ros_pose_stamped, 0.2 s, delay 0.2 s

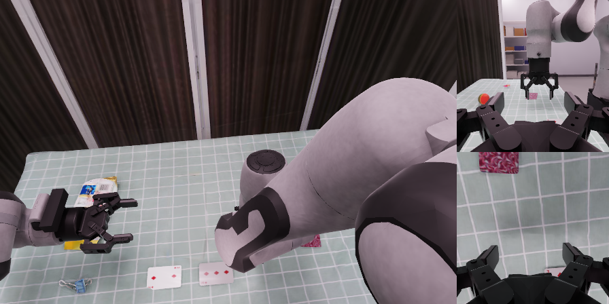R 353 -113 58, -1 0 -100, -100 2 1, 80. L 366 175 180, 3 -100 1, -100 -3 0, 78. Camera 9 -36 809, 66 -2 -75, -4 -100 -1
right_pose: {position: {x: 0.3531, y: -0.1131, z: 0.0576}, orientation: {x: 0.700, y: -0.714, z: -0.004, w: 0.001}}
right_gripper: {position: 0.0800}
left_pose: {position: {x: 0.3660, y: 0.1752, z: 0.1798}, orientation: {x: 0.505, y: -0.492, z: 0.510, w: 0.493}}
left_gripper: {position: 0.0779}

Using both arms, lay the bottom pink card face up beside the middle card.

right_pose: {position: {x: 0.3637, y: -0.1819, z: 0.0611}, orientation: {x: 0.692, y: -0.722, z: -0.008, w: -0.007}}
left_pose: {position: {x: 0.3661, y: 0.1751, z: 0.1797}, orientation: {x: 0.504, y: -0.491, z: 0.511, w: 0.493}}
left_gripper: {position: 0.0780}
